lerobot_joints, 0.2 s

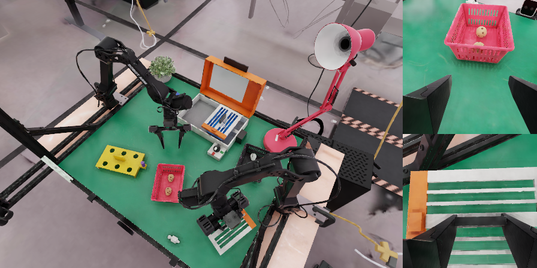R joints 39 98 61 -69 -20 -121, -183 -316 74, -11 -41 -91, -93 37 -6, 46. L joints 13 112 57 -3 51 52, -42 37 73, -68 -51 -52, -59 80 0, 60. Camera -389 -344 914, 46 31 -83, 55 -83 0
{"right_j1.pos": 38.6, "right_j2.pos": 97.6, "right_j3.pos": 60.6, "right_j4.pos": -68.6, "right_j5.pos": -20.1, "right_j6.pos": -121.3, "right_grip.pos": 58, "left_j1.pos": 13.2, "left_j2.pos": 112.2, "left_j3.pos": 56.8, "left_j4.pos": -3.1, "left_j5.pos": 51.1, "left_j6.pos": 51.5, "left_grip.pos": 76}

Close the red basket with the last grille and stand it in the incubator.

{"right_j1.pos": 39.2, "right_j2.pos": 97.1, "right_j3.pos": 62.9, "right_j4.pos": -68.6, "right_j5.pos": -19.0, "right_j6.pos": -113.6, "right_grip.pos": 0, "left_j1.pos": 10.4, "left_j2.pos": 120.3, "left_j3.pos": 59.2, "left_j4.pos": 5.9, "left_j5.pos": 55.6, "left_j6.pos": 49.4, "left_grip.pos": 77}
